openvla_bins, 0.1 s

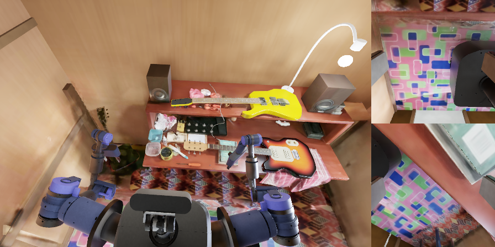R 341 293 1233, -1 63 78, 75 -51 43, 90. L -525 262 1219, -2 66 75, 100 6 -2, 90. Camera 1220, 2 -63 -77

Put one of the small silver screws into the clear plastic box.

114 126 131 129 108 105 255 128 128 128 128 128 128 255
